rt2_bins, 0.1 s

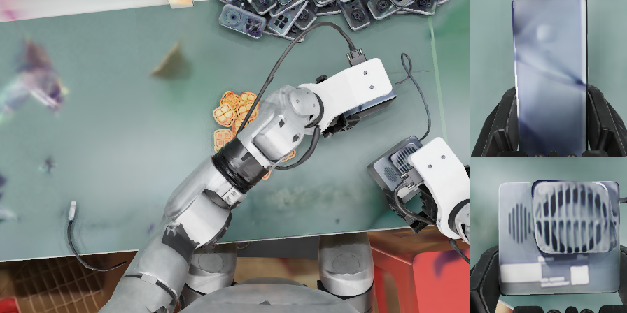R 211 -213 51, 47 35 -81, 59 -81 0, 77. L 321 -124 48, 23 -57 -79, -91 -41 2, 44. Camera 150 1 849, 11 6 -99, 1 -100 -5

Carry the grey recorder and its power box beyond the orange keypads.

0 128 128 126 128 128 128 147 128 128 126 128 128 128 255
